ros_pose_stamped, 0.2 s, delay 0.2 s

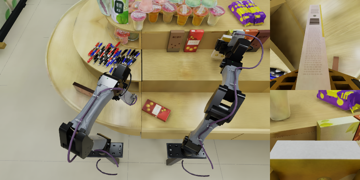R 529 -464 298, 95 -23 -22, -24 -97 -1, 75. L 261 146 198, 38 6 -92, -79 54 -29, 19. Camera -162 34 944, 51 3 -86, 1 -100 -2
right_pose: {position: {x: 0.5289, y: -0.4643, z: 0.2984}, orientation: {x: 0.774, y: -0.098, z: 0.621, w: 0.072}}
right_gripper: {position: 0.0749}
left_pose: {position: {x: 0.2613, y: 0.1460, z: 0.1985}, orientation: {x: -0.477, y: 0.857, z: -0.067, w: 0.184}}
left_gripper: {position: 0.0188}

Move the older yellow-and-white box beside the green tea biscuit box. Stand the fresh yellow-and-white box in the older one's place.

right_pose: {position: {x: 0.5218, y: -0.5443, z: 0.3035}, orientation: {x: 0.750, y: -0.162, z: 0.628, w: 0.134}}
right_gripper: {position: 0.0514}
left_pose: {position: {x: 0.2519, y: 0.0847, z: 0.2310}, orientation: {x: -0.568, y: 0.790, z: -0.227, w: 0.048}}
left_gripper: {position: 0.0000}
